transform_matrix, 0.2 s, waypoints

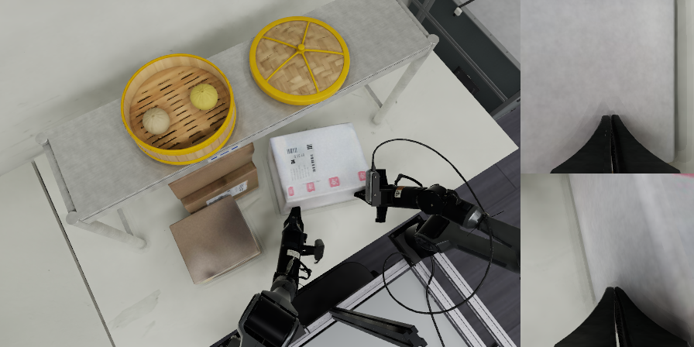R 190 -197 98, 52 38 -76, 81 -50 31, 0. L 244 -20 81, 71 -64 -31, -31 11 -94, 0. Camera 114 180 1099, 26 -16 -95, -52 -86 0
right matrix: 0.262 0.812 0.521 0.190 0.781 -0.496 0.380 -0.197 0.567 0.308 -0.764 0.098; gripper: 0.000
left matrix: -0.635 -0.309 0.709 0.244 -0.764 0.113 -0.635 -0.020 0.116 -0.944 -0.308 0.081; gripper: 0.000

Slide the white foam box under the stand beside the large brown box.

right matrix: 0.322 0.744 0.586 0.243 0.782 -0.558 0.279 -0.224 0.534 0.368 -0.761 0.109
left matrix: -0.624 -0.297 0.723 0.268 -0.775 0.112 -0.622 -0.036 0.103 -0.948 -0.300 0.081
